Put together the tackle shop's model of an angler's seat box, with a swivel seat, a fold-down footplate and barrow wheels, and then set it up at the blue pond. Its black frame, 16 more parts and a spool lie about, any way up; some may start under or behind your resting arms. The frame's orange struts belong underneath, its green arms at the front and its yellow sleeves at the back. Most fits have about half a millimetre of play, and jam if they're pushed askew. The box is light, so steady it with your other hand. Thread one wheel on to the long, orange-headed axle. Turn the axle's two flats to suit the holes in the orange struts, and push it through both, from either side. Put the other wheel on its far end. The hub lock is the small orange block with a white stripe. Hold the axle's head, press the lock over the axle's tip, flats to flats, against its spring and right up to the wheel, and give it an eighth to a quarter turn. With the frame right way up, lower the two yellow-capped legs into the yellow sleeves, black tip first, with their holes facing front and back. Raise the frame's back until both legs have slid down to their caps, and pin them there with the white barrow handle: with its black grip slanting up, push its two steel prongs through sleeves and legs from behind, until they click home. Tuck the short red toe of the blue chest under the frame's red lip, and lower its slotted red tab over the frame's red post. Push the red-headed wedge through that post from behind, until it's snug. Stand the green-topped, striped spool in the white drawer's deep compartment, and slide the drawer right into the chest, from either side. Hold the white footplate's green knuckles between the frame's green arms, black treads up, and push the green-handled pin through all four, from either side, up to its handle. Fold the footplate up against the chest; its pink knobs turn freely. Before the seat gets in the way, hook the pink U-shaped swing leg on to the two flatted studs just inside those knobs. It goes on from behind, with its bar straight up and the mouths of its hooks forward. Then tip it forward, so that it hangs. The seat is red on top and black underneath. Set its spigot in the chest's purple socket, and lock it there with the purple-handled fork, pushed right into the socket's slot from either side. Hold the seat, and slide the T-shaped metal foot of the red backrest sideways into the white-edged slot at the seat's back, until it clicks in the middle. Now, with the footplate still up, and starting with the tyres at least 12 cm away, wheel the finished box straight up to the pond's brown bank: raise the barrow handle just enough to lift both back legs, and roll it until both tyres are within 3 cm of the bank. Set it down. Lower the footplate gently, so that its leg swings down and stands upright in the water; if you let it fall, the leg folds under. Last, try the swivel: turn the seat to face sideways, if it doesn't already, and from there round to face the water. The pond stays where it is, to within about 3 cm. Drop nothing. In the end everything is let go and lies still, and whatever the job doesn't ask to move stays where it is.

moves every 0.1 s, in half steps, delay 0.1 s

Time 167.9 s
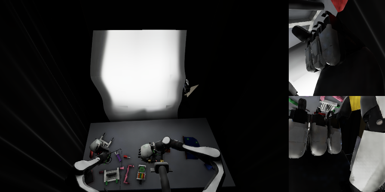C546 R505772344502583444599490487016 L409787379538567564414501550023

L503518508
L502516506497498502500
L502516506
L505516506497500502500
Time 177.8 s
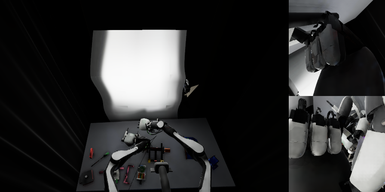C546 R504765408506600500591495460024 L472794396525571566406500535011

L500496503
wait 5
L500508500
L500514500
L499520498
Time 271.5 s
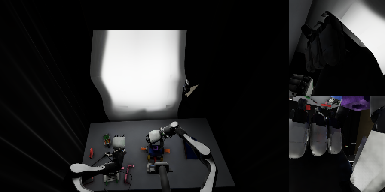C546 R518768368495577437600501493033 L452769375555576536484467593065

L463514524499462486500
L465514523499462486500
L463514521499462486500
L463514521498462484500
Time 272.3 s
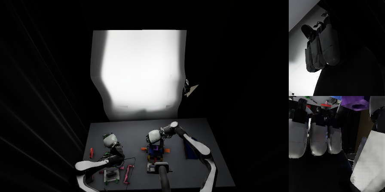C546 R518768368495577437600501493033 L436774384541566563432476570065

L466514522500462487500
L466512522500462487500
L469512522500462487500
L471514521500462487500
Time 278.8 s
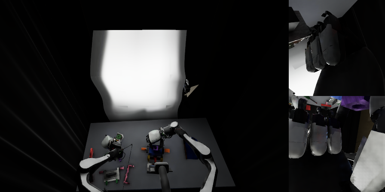C546 R518768368495577437600501493033 L433783388542555573412504547055

L538484483504538502490
L540486483504538502490
L542486482503538500490
L545484482501540502490
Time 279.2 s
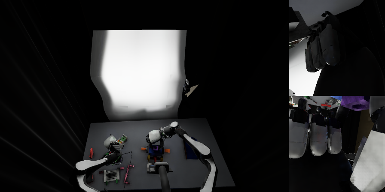C546 R518768368495577437600501493033 L442781384559554560427503568055

L545484482501540502490
L545484482501538502490
L545486480501538502490
L548486480501538502490
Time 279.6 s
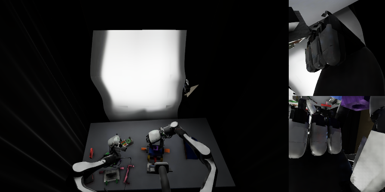C546 R518768368495577437600501493033 L451779381573554542448503585055

L549484482503538500490
L550484483503538500490
L549484482502538503490
L551484480502538503490
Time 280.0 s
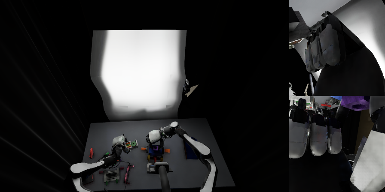C546 R518768368495577437600501493033 L461777376581555522472502596055

L555486479502540503490
L554488481501538502490
L537490489501524502490
L532496495501516502490
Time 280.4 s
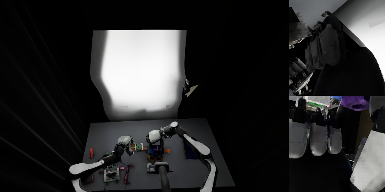C546 R518768368495577437600501493033 L471775372583556501497502600055

L533498497502512499490
L535498496502512499490
L531500494500512500490
L524500499502506499490
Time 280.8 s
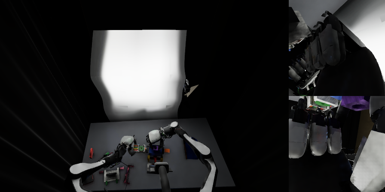C546 R518768368495577437600501493033 L476775371582557494506501600055

L518502501
L517502502
L516504500
L518502501
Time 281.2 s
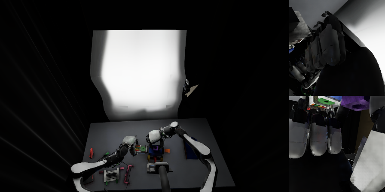C546 R518768368495577437600501493033 L479776371582557493508500600055

L516502500
L510498503
L504496502
L502496503
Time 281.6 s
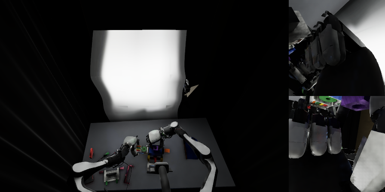C546 R518768368495577437600501493033 L481777371582557493508501600055

L502496503
L502496503
hold
hold
hold
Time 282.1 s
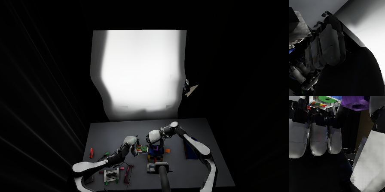C546 R518768368495577437600501493033 L481776371582557494508500600055

hold
L508500501499502498490
L514502502
L513502500
L512502499
L512502499
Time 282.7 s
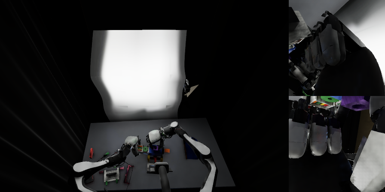C546 R518768368495577437600501493033 L484776371582556492509501600055

L512500499
L512500499
L512500499
L514500499
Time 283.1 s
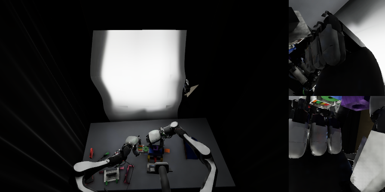C546 R518768368495577437600501493033 L485776371582557493509501600055

L510500500
L507500499
L504500499
L504500499
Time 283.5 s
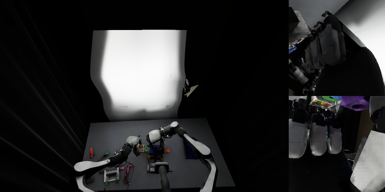C546 R518768368495577437600501492033 L486776371582557493508500600055

L504500499
L504500499
L504500499
hold
L496500501
L496500501
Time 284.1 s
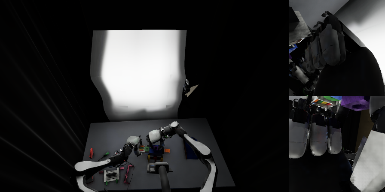C546 R518768368495577437600501493033 L487776371582556492509501600055

hold
L500502500
L506504501499502498490
L510502497500500500490
L516498495500496503490
L516496498500498503490
L520498499500502503490
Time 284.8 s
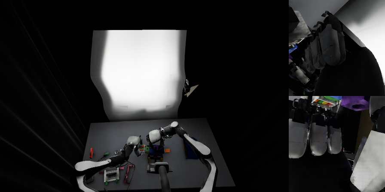C546 R518768368495577437600501492033 L488776371582557493508501600055

L517502499500506500490
L516504500499506496490
L515506496499502496490
L516504495499498496490
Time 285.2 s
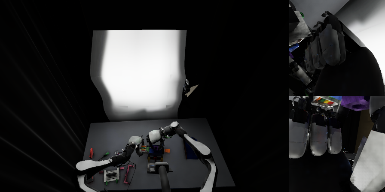C546 R518768368495577437600501493033 L491776371582556491510501599055

L515502496500496500490
L515498496500496503490
L516498498501500504490
L517498499500502503490
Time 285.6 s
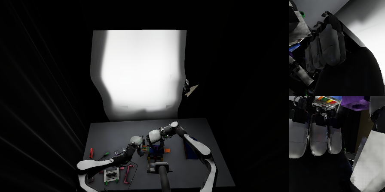C546 R518768368495577437600501492033 L493776370582557493508501600055

L517502499500504500490
L514504499499506496490
L515502496499502498490
L515500496500498500490
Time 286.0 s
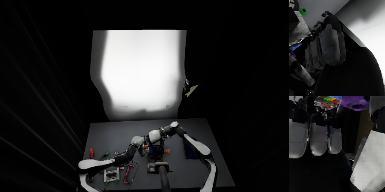C546 R518768368495577437600501493033 L496776370582557491510501600055

L513500497
L509500498
hold
hold
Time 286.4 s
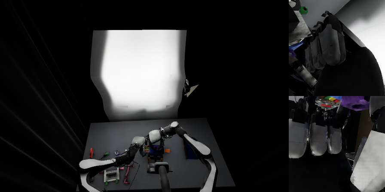C546 R518768368495577437600501493033 L497776370582556492509501600055

hold
L500500500500500500521
L500500500500500500521
L500500500500500500517
L502502499500500500510
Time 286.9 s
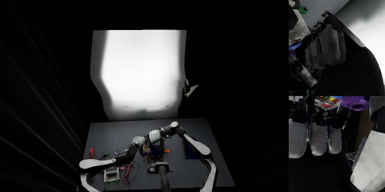C546 R518768368495577437600501493033 L498776370582556492509501600061

L500502497498500501508
L500502497498500501506
L500500497500500500505
L500500500500502500505
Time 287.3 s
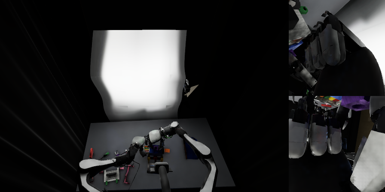C546 R518768368495577437600501493033 L498776370582556492508501600065

L498502501500502500505
L498500501500500500505
hold
hold
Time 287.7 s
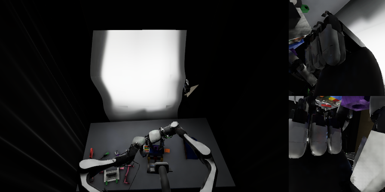C546 R518768368495577437600501493033 L498776370582556491510501600065

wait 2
L483478501502500499500
L467454500502498496500
L452460504504496489500
L446482509505494483500
L448514505503498490500
